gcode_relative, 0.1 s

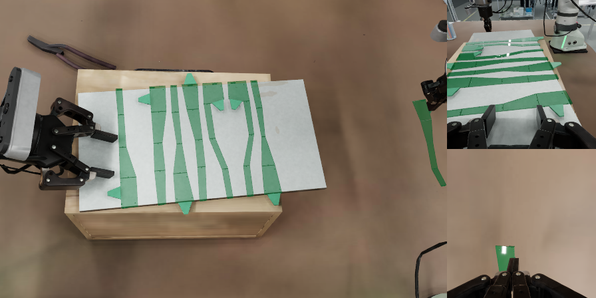R 458 -545 83, 1 -1 -100, 9 -100 1, 2. L 268 111 229, -2 -86 -50, -100 2 0, 57. Camera 0 1 917, 38 -10 -92, -2 -100 10

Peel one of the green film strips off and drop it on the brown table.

T1 G91 G1 X0.0 Y0.0 Z0.0 A0.0 B0.0 C0.0 S0.0
T2 G91 G1 X0.0 Y0.0 Z0.0 A0.0 B0.0 C0.0 S56.3
